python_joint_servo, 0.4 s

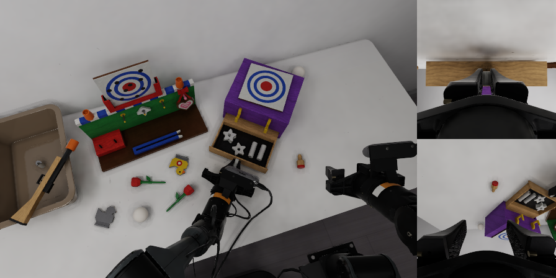R joints -14 42 -30 1 45 -3, 198 -344 197, 57 -14 -81, 21 98 -2, 64. L joints -59 135 -68 -28 -40 12, 327 -148 30, 69 -59 -42, 65 76 0, 10. Camera 130 -7 767, 37 -11 -92, -30 -96 0
right.servo_j([-0.246, 0.727, -0.519, 0.017, 0.788, -0.047])
right.gripper.move(0.064)
left.servo_j([-1.026, 2.352, -1.185, -0.489, -0.699, 0.213])
left.gripper.move(0.010)

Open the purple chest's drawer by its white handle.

right.gripper.move(0.063)
left.servo_j([-1.025, 2.345, -1.169, -0.480, -0.704, 0.202])
left.gripper.move(0.002)
